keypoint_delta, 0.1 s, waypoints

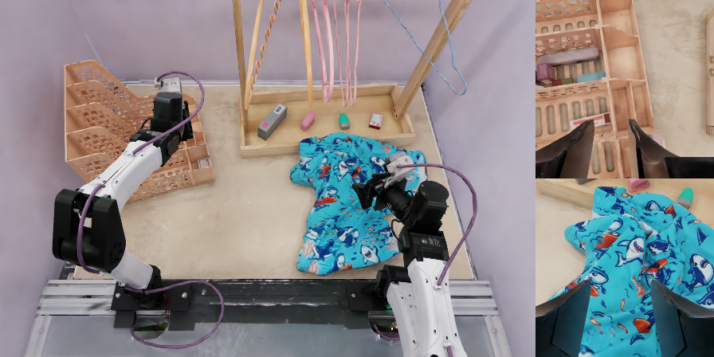R 255 769 413, -44 25 86, 89 0 46, 55. L -249 780 593, -14 56 82, 99 1 16, 31. Camera 953, 0 88 48, 100 0 0

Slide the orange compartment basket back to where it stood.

R500499501495503496503504500 L502495498505497502496496502
